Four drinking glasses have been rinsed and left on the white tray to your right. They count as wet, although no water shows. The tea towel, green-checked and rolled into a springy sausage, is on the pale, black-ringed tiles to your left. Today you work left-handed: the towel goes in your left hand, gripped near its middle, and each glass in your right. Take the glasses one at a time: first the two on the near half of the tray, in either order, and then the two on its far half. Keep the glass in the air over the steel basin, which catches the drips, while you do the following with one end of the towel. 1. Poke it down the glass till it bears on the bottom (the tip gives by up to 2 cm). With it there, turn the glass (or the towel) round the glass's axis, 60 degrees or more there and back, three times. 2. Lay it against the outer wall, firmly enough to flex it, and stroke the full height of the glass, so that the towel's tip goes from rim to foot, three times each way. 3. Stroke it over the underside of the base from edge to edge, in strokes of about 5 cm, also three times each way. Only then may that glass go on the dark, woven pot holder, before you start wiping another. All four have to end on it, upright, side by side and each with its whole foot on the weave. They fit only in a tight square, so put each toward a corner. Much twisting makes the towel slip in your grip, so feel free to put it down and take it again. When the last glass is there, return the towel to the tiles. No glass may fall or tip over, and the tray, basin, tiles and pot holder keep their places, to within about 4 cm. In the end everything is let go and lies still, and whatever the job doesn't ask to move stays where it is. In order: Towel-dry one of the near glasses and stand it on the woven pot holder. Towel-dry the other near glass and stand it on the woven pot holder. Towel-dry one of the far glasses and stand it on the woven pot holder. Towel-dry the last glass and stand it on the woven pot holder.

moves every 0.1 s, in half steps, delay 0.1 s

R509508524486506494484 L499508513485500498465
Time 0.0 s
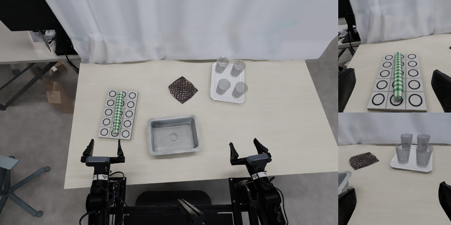C569 R584702295483528594598500518100 L438696293494520598599516503100

R518514549474512489484 L498518523470498496465
R527512571475514486492 L496524538467498493480
R528504584484514486500 L497522547471496494500
R528502584490510488500 L495522549475496493500
R526504586497504490500 L497526557479496491500
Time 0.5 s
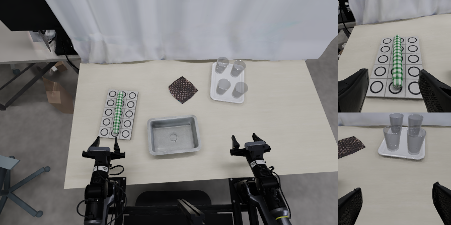C569 R588707304493547588599497510085 L437703298493541591599515501066

R526506586502500491500 L498534565479496491500
R525506587503496495500 L497536569481496491500
R521508590504490499500 L497538571482496488500
R521512590504488501500 L497542571484498486500
R521514588505488503500 L499544569484500486500
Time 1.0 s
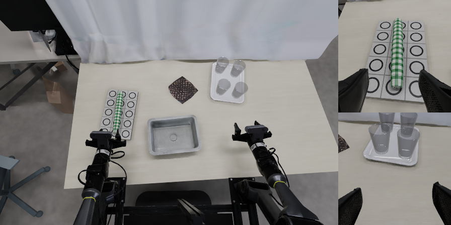C569 R594711321496551586599492509085 L436712310493558581600509502066

R522518585505484505500 L499546569484502486500
R523518587508484506500 L501550568482504487500
R522520585508482506500 L500552566482504487500
R522522583508480506500 L500534546489502491500
R523522583508480506500 L501512527498502492500
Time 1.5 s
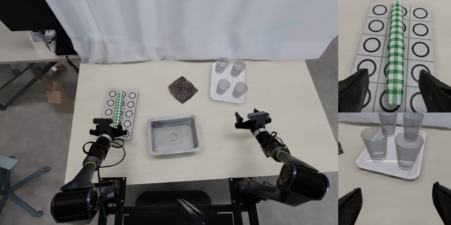C569 R599717337486550586598495519085 L435724322498570571600502500066

R519522576508480506500 L503502512
R513516554506486507500 L503500510
R511512545505488505500 L502500508
R511510540505490505500 L502500508
R511510538507490504500 L502498506
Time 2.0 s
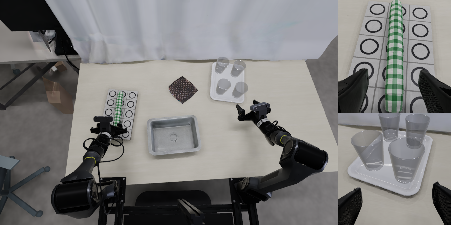C569 R603722350476547585596498528085 L435725324500571571600500500066

R509508533505492505500 L501498504
R508506529505492503500
R507504525505494503500
R506504521505494503500
R507504519503496503500
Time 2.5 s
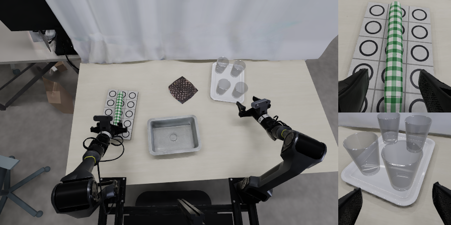C569 R605725356471544585594499533085 L435725324501570571600499500066

R507504519503496503500
R507502519503496503500
R506500513
R502498508
R501498504
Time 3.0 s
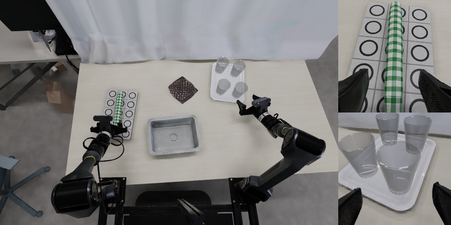C569 R606726358469543585594500534085 L435725324501570571600499500066

R501498504
R501498504
R501498504
R503496503
R503498503
hold
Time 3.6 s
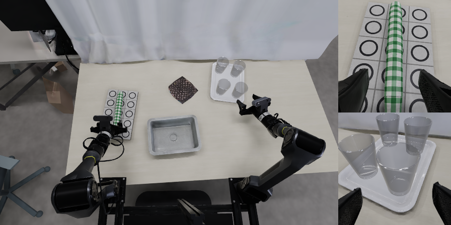C569 R606726359468542585594501535085 L435725324501570571600499500066

hold
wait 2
R493510525 L500520523
R487522549 L500540546
R482530561 L500548558
R479534566 L502548564
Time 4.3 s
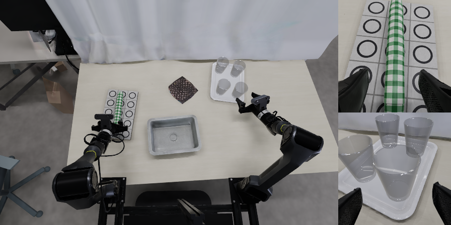C569 R605728364467542585593501536085 L435729328501572570600499500066

R480536568 L503550568
R485528550499502498500 L502536549
R491520536 L501524533
R493516525 L502516522
R499510517 L502510514
